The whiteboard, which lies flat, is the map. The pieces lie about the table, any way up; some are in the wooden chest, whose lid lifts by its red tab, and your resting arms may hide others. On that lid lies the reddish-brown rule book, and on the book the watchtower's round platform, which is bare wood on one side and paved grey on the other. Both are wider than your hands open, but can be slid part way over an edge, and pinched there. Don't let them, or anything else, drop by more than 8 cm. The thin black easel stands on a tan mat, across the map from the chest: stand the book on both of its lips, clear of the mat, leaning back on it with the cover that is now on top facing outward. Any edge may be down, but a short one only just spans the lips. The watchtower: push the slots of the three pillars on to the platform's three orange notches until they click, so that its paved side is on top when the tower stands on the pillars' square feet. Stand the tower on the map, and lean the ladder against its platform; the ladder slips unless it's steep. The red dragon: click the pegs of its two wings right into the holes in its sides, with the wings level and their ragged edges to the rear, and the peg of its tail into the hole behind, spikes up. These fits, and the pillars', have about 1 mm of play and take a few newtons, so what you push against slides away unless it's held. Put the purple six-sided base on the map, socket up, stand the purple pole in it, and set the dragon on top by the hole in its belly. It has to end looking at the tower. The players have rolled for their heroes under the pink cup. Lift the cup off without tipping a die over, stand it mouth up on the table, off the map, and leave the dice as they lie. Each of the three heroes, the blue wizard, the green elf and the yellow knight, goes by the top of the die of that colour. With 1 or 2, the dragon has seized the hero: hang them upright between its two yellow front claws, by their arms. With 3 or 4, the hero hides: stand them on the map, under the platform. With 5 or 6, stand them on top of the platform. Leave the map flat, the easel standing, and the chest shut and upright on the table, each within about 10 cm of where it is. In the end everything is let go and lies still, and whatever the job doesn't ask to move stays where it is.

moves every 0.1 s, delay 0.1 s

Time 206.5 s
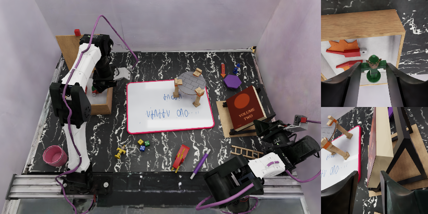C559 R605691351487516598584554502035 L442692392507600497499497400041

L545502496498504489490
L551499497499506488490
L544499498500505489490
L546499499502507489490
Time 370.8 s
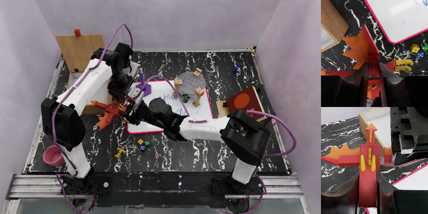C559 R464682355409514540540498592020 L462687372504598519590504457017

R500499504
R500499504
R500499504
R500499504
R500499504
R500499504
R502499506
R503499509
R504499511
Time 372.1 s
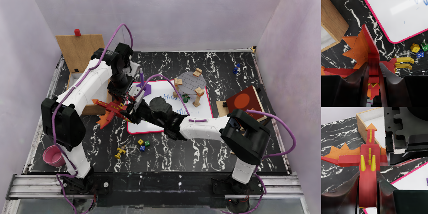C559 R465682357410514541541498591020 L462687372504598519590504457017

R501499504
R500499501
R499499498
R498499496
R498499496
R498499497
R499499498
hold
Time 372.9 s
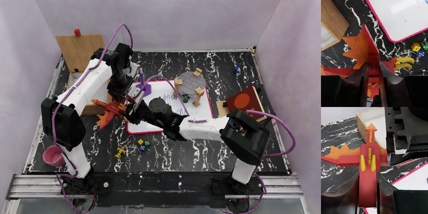C559 R464682357410513542542498591020 L462687372503598518590505457017

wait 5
R501499502
R503499506
R504499509
R506499513
R505499512
R504499511
R502499506 L499500498
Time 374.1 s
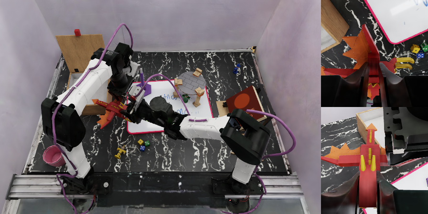C559 R465682357410514541541498591020 L462687373504598519590504457017

R500499503 L499500497
R500499501 L499500497
R499499499 L499500497
R498499496 L499500497
R497499495 L499500498
R498499497
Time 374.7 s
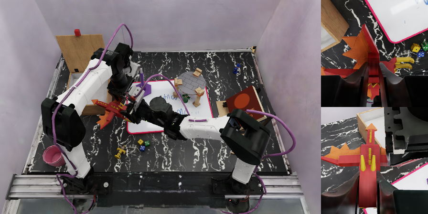C559 R464682357410513541541498591020 L462687372504598518590505456017

hold
L501500502
L501500503
L501500502
L501500502
L502500502
L501500502
hold
R502499503
R503499506
R504499509
R505499512
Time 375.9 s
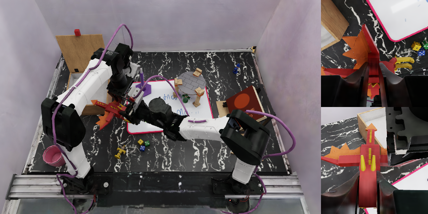C559 R464682356410513541541498591020 L461687371503598518590505456017

R506499514
R506498514
R505498511 L498500497
R504498510 L498500496
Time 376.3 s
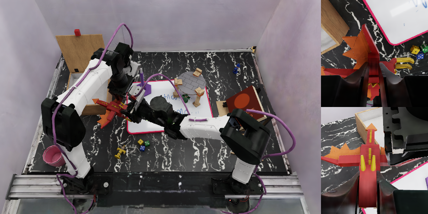C559 R465682358410514541541498591020 L462687373505598520590504457017

R502498506 L498500495
R500498503 L498500495
R499498501 L498500495
R498498499 L498500495
R499498499 L498500496
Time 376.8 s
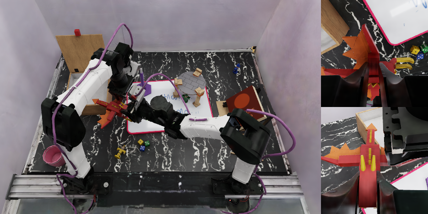C559 R465682358409514540540498591020 L462687373505598520590504457017

R498499498 L499500498
R499499498
R499499498 L501499502
L502499503
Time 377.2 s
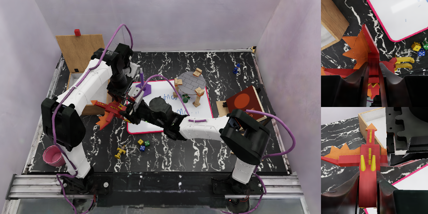C559 R464682356409513540540498592020 L461687371503598517590505457017

L502499504
R501499501 L502499504
L502499504
L502499504
L502499504
L502499504
L501499504
L501499503
L501499502
hold
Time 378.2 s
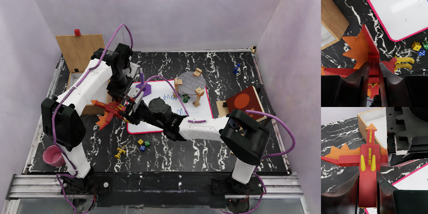C559 R464682356410513541541497591020 L461687371503598518590505457017

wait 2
R502499503
R504499507
R505499510
R507499513
R507498514
R507499515 L498500497
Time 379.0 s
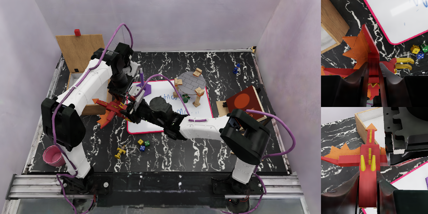C559 R465682358410513542542498591020 L462687373505598520590505457017

R505498513 L497501495
R504498512 L497501494
R502499507 L497501493497500502490
R500499504 L497501493497500502490
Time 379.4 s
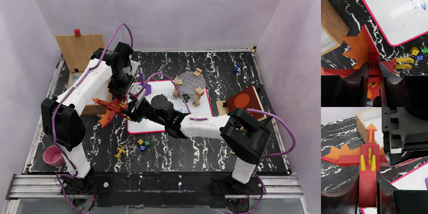C559 R466682359409513540540498592020 L463687374505598521590504457017

R500499504 L496501494
R499499501 L496501494
R499499500 L497501495
R499499500 L498501497
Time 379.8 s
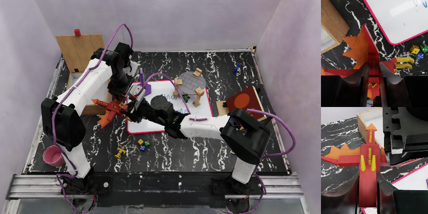C559 R465682357409513539539498592020 L462687372504598519590505457017

R499500500
R499500499
R499500499500503500490 L502500503
L503500504
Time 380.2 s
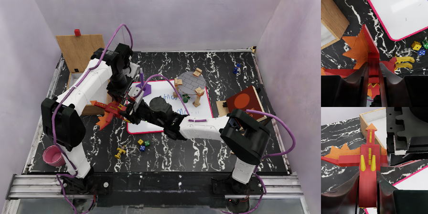C559 R464682356409513539539498592020 L461687371503599517590505457017

R501500502 L503500505
R502500502 L503500505502500498490
R502500502 L503500505502500498490
R502500502 L503500505
R501500502 L503500504
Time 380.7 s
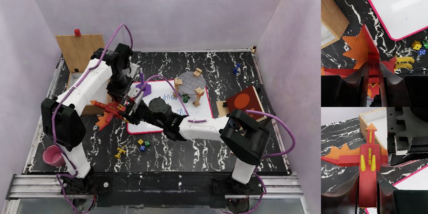C559 R464682356409513540540498592020 L461687371503598517590505457017

L502500504
L502500503
L501500502
hold
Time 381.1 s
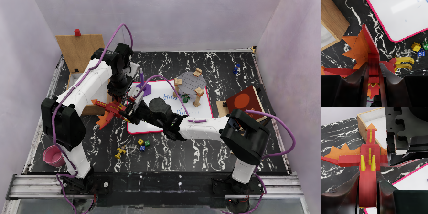C559 R464682357410513541541497591020 L461687372503598518590505457017

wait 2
R501500502
R503499505
R504499508
R505499510
R505499511
R506498512 L498501497
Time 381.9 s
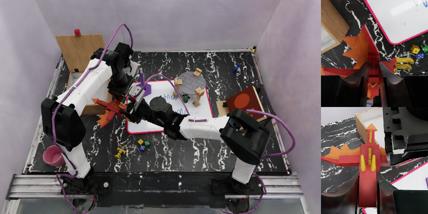C559 R465682358410513542542498591020 L462687373505598520590505457017

R506497514 L498501496
R507497516 L497501495
R506497515 L497501495
R505497515 L496501494
